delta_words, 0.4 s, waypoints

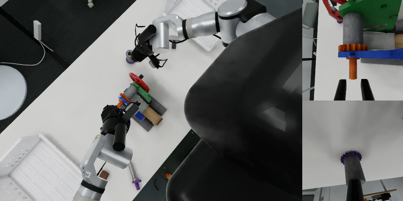R -77 840 407, -44 89 10, -49 -15 -86, 0. L -145 749 100, -8 78 62, 66 51 -56, 25. Camera 932, 0 98 19, 100 0 0

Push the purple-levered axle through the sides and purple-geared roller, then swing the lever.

R left 10 away 4 tipaway 10 ccw 9 L tipaway 0 close 1
